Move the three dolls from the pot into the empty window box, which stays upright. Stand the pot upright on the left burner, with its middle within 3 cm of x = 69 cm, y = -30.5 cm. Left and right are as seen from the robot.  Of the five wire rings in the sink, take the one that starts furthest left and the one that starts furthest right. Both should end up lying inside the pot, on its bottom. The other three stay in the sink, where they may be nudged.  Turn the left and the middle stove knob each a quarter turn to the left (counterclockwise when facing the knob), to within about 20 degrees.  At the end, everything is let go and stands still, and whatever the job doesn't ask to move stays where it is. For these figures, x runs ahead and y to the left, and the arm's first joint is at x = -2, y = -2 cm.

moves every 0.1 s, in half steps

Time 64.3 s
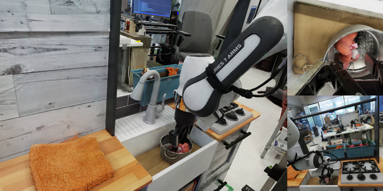C526 R547618384503600499434502425049e590468318

R503520503
R503514506
R504510504
R504508504
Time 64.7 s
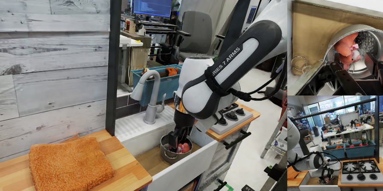C526 R547619384503600500434502425049e590470318

R503506503
R504506501
R503506503
R501506501
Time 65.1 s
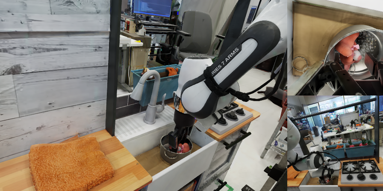C526 R547620384504600499434502425049e590471318

R501504501
hold
hold
hold
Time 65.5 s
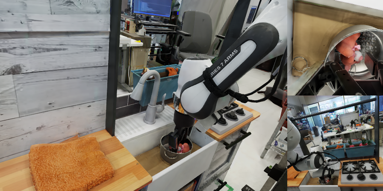C526 R547620385505600499435502424049e590472317

hold
R500498497500500500460
R500498497500500500460
R500498497500500500460
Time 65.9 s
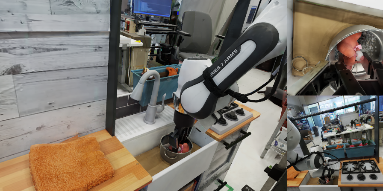C526 R547620385505600499435502424036e590472317

R500498497500500500463
R501498499500502500473
R501498499500502500474
R501498499500502500474
R501498499500500500474
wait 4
R499492499
R497488497
R496474496
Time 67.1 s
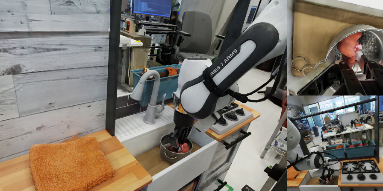C526 R547620385504600499435502424025e590471317

R496462496
R496440496
R497424494
R502406493
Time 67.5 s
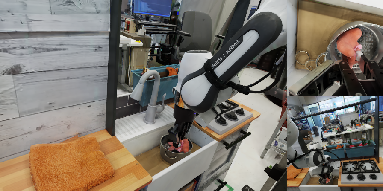C526 R546614386504600499435502424025e590466318

R502394490
R504380487
R506372483
R509402480
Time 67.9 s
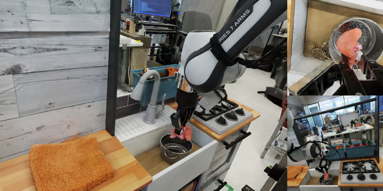C526 R546600387504600500436503424025e590454317

R510436479
R509468478
R507488482
R506496486
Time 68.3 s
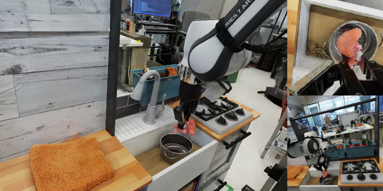C526 R547594385505600499436503423025e591447316

R503494492
R499492496
R496490499
R494492500
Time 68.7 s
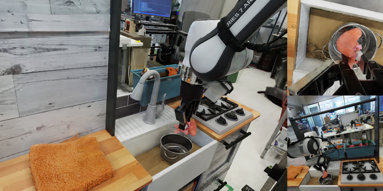C526 R547594384505600499435502424025e591447316

R494496500
hold
hold
hold
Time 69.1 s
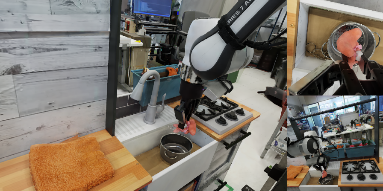C526 R547593384504600499435502424025e591446316

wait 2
R518464522506490503490
R535424542513478507490
R541388560517468512490
R544366569521462513490
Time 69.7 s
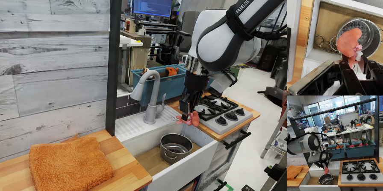C526 R550585391501600504440503420025e596441316

R529360573524458513490
R507364574528456515490
R483374578531456515490
R465382581532456513490
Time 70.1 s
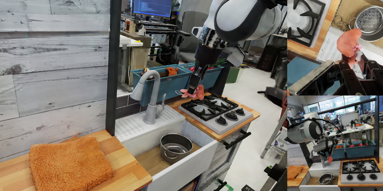C526 R551564403491598516455510411025e604430315

R452398583531458512490
R443410588530458510490
R435436588525462506490
R429458588521466502490
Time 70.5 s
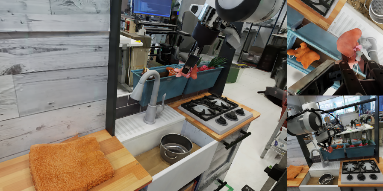C526 R543550413482595525470519407025e607427314

R439482575516472499490
R432504574513474496490
R427518577511474495490
R432522571509478494490
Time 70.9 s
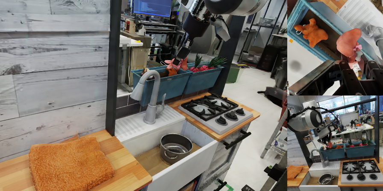C526 R534546420480594527481523405025e604432316

R430530571509478494490
R431536570510478493490
R448534559509482494490
R465542548507488496490
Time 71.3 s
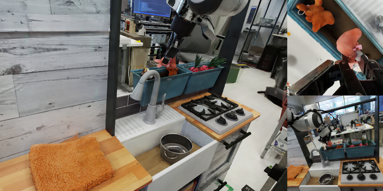C526 R526548425479594527488525404025e599442318

R482546536507492496490
R494554531506494497490
R497556525506494497490
R498552524507494496490
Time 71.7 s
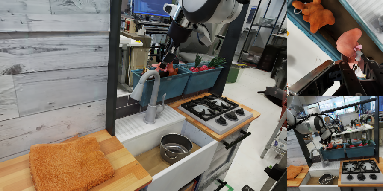C526 R525554427479594527489525404025e598448319

R495546524507494496490
R494540523507494496490
R493536524509494497490
R494534523509494497490
